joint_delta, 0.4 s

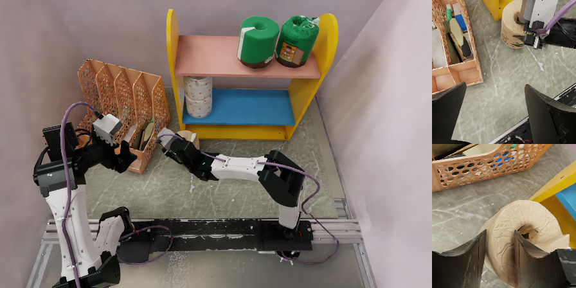R joints 64 108 70 10 24 -10, 297 121 136, 73 54 -42, 68 -65 34, 32. L joints 16 46 70 -68 43 32, 191 257 298, 70 -49 -52, -56 -83 2, 75. Camera -175 -5 946, 52 -3 -86, -1 -100 3

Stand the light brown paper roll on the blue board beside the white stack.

R495274342537521445468 L500500500500500500501
